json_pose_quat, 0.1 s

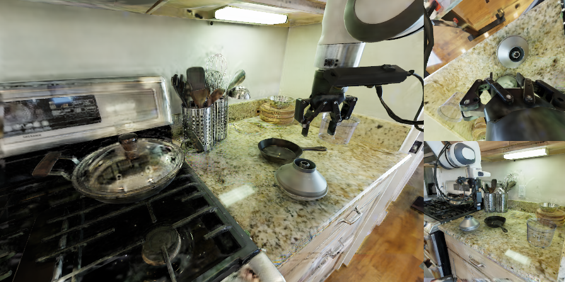R 447 39 153, -2 -4 -100, 46 89 -5, 68. Camera 202 502 355, 78 -42 -46, -47 -88 -1
{"arm": {"position": [0.447, 0.039, 0.153], "rotation": [0.004, -0.238, -0.971, 0.023], "gripper": 0.068}}

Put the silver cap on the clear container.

{"arm": {"position": [0.425, 0.094, 0.157], "rotation": [0.003, -0.293, -0.956, 0.004], "gripper": 0.073}}
